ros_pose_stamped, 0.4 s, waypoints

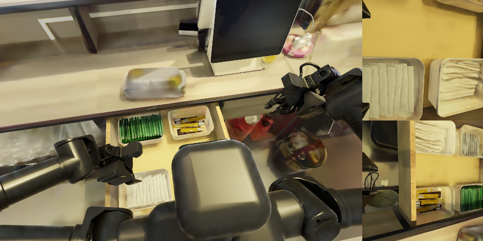R 346 -339 120, 10 52 -85, 99 -5 9, 23. L 263 197 -75, -8 -52 -85, -100 1 8, 105. Camera 5 69 745, 49 -9 -87, -17 -98 0
right_pose: {position: {x: 0.3461, y: -0.3390, z: 0.1196}, orientation: {x: -0.689, y: -0.670, z: -0.227, w: 0.157}}
right_gripper: {position: 0.0235}
left_pose: {position: {x: 0.2631, y: 0.1969, z: -0.0747}, orientation: {x: 0.686, y: -0.675, z: 0.161, w: 0.220}}
left_gripper: {position: 0.1046}

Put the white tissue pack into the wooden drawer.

right_pose: {position: {x: 0.3461, y: -0.3390, z: 0.1196}, orientation: {x: -0.689, y: -0.670, z: -0.228, w: 0.156}}
right_gripper: {position: 0.0242}
left_pose: {position: {x: 0.3733, y: 0.2240, z: -0.0111}, orientation: {x: 0.646, y: -0.738, z: 0.124, w: 0.149}}
